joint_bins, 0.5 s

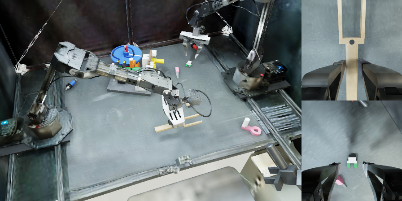R joints -63 5 33 16 58 58, 240 -276 47, -19 16 -97, -63 -77 -1, 42. L joints -19 32 -12 4 59 -20, -163 -32 60, -1 -21 -98, -100 4 0, 20. Camera -712 228 864, 64 -19 -74, -29 -96 0

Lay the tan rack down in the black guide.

128 128 128 128 128 128 177 128 127 129 129 127 127 2
